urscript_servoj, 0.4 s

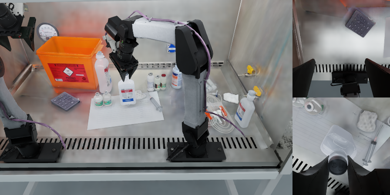R joints 47 100 92 -58 4 8, 268 -37 175, 32 24 -92, 61 -79 1, 28. L joints 11 85 110 -87 4 10, 272 358 314, 46 1 -89, 0 -100 -1, 87. Camera -472 -128 681, 76 0 -64, 0 -100 -1
servoj([0.8116, 1.7447, 1.6021, -1.0176, 0.0696, 0.1363]) # right
rq_move(173) # right
servoj([0.1997, 1.4906, 1.9157, -1.5259, 0.0782, 0.1795]) # left
rq_move(0) # left

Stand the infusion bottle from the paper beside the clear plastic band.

servoj([0.8116, 1.7427, 1.6515, -1.0256, 0.0703, 0.1353]) # right
rq_move(255) # right
